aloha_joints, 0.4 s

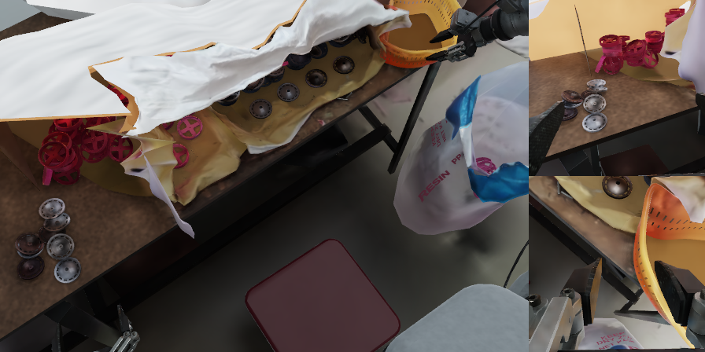R joints -120 -17 69 55 60 -6 -60, 572 -579 142, 52 31 -79, 67 -72 16, 46. L joints 98 -63 -72 -134 -38 31 25, 422 345 192, 94 -22 -27, -24 -97 -3, 100. Camera 115 174 1124, 36 -23 -91, -53 -85 0
[1.714, -1.102, -1.256, -2.333, -0.663, 0.548, 0.443, 1.00, -2.089, -0.304, 1.207, 0.954, 1.046, -0.111, -1.055, 0.46]

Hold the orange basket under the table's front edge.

[1.714, -1.102, -1.256, -2.333, -0.663, 0.548, 0.443, 1.00, -2.209, -0.387, 1.218, 0.809, 1.121, -0.036, -1.083, 0.46]
